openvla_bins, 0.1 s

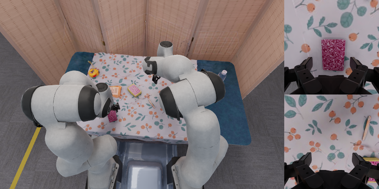R 131 -107 1189, 0 51 86, -76 56 -33, 85. L -218 127 1150, -2 50 86, 95 -26 17, 78. Camera 1105, 0 -51 -86

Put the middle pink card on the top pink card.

128 128 128 128 128 128 254 128 129 130 128 128 128 233
